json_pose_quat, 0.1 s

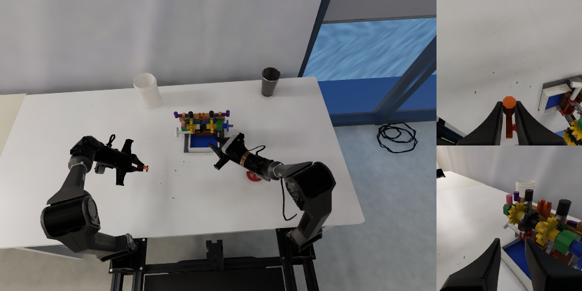R 347 -30 162, 63 75 -19, 77 -64 3, 29. L 279 255 134, 10 -44 -89, 97 -16 19, 14. Camera -124 -39 979, 49 0 -87, -5 -100 -3
{"right": {"position": [0.347, -0.030, 0.162], "rotation": [0.260, -0.692, -0.338, -0.583], "gripper": 0.029}, "left": {"position": [0.279, 0.255, 0.134], "rotation": [0.208, 0.755, 0.614, -0.100], "gripper": 0.014}}

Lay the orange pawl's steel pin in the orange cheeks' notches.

{"right": {"gripper": 0.030}, "left": {"position": [0.306, 0.252, 0.156], "rotation": [0.180, 0.810, 0.557, -0.030], "gripper": 0.000}}
